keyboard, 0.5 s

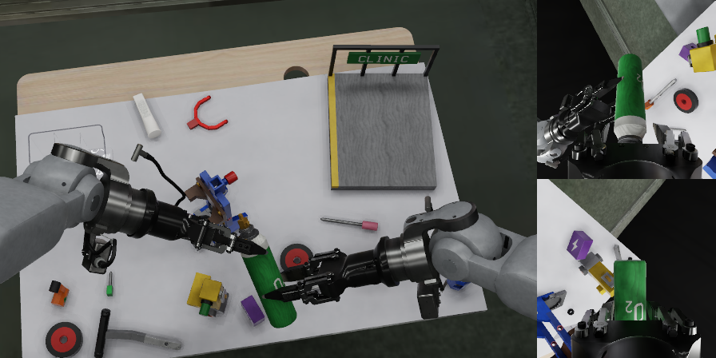R 7 1103 235, -91 40 -10, -23 -68 -70, 44. L -26 1060 287, 82 56 -10, -48 78 41, 61. Camera 1270, 0 94 35, 100 0 0

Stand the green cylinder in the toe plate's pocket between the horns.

R> x44 L> d3 f2 x54
